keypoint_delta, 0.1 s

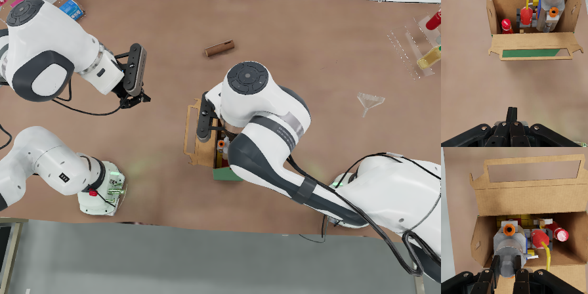R 48 743 227, 0 100 0, 8 0 100, 23. L -217 701 340, 34 94 -1, -5 0 -100, 0. Camera 1114, 1 96 26, 100 -1 0

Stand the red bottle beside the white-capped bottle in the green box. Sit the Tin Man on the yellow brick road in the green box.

R500522499502500523499500477 L500500500500500495501500504
